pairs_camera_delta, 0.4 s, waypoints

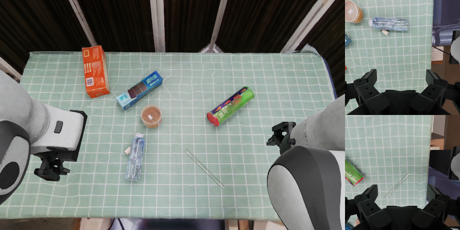R 246 114 521, -3 40 92, -3 92 -40, 85. L -251 90 525, -3 40 92, -6 91 -40, 85. Camera 835, 2 -37 -93

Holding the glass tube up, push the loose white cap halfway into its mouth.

R: position x=-17 y=+7 z=+25 rotation rx=-0.1 ry=+2.3 rz=+5.6 grip=-37 | L: position x=+8 y=+0 z=+28 rotation rx=+0.0 ry=+1.7 rz=-0.7 grip=-37
